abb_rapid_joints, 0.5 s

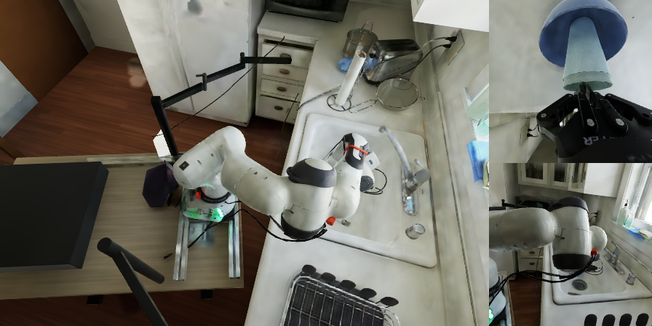R joints -48 71 59 -118 16 172 -106, 618 227 -34, 25 79 -56, -95 31 1, 9. Camera 87 -469 981, 2 54 -84, 100 -4 0
MoveAbsJ [-48.3,71.0,58.6,-117.7,16.2,172.1,-106.3], vmax, fine, tool0;
g_MoveTo 9.4;

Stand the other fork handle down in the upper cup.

MoveAbsJ [-48.7,70.8,58.7,-118.1,16.2,172.1,-106.3], vmax, fine, tool0;
g_MoveTo 30.3;
